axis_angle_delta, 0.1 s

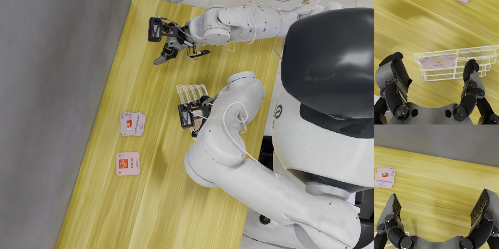R 506 -237 178, 78 15 -61, 17 -99 -3, 120. L 332 -23 147, 51 22 -83, 39 -92 0, 91. Camera 294 298 1467, 4 -22 -97, -98 -19 0

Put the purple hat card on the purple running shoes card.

right position: 0.0 0.0 0.0; rotation: 0.39 0.18 0.91 0.1
left position: 0.0 0.1 0.0; rotation: -0.46 0.57 0.68 0.3; gripper: 9.2
